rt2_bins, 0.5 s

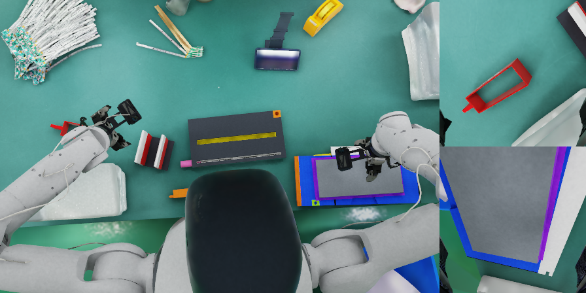R 251 -470 108, -23 0 -97, 97 0 -23, 121. L 404 329 182, 43 -7 -90, -80 -50 -34, 121. Camera 147 17 1279, 16 -1 -99, -6 -100 0

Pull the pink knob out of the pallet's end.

0 128 128 128 128 128 128 0 109 65 107 139 162 89 0
